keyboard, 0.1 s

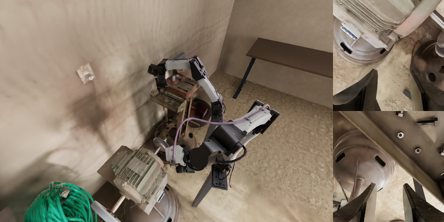R -41 763 923, -5 96 26, 98 0 18, 27. L 41 577 241, -76 65 10, -9 -25 96, 33. Camera 1834, 0 73 68, 100 0 0

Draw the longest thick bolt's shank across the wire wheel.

R> a1 f19 w5 e2 x1 L> x1
